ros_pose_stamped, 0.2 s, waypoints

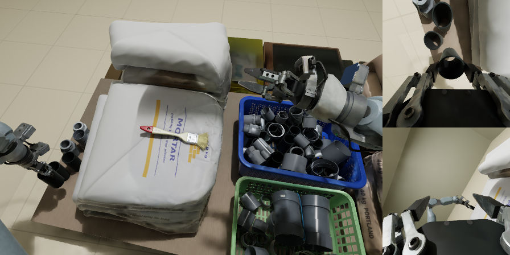R 483 -61 676, 18 98 9, 51 -2 -86, 101. L 355 598 180, 0 0 -100, -18 -98 0, 54. Camera 110 -5 1036, 53 8 -84, 14 -99 0
right_pose: {position: {x: 0.4831, y: -0.0605, z: 0.6760}, orientation: {x: -0.665, y: -0.116, z: -0.256, w: 0.692}}
right_gripper: {position: 0.1013}
left_pose: {position: {x: 0.3550, y: 0.5984, z: 0.1803}, orientation: {x: -0.996, y: 0.092, z: -0.001, w: 0.001}}
left_gripper: {position: 0.0539}

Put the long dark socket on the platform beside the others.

right_pose: {position: {x: 0.4831, y: -0.0606, z: 0.6759}, orientation: {x: -0.665, y: -0.116, z: -0.256, w: 0.692}}
right_gripper: {position: 0.1014}
left_pose: {position: {x: 0.3517, y: 0.5973, z: 0.1529}, orientation: {x: -0.996, y: 0.091, z: 0.002, w: -0.001}}
left_gripper: {position: 0.0127}
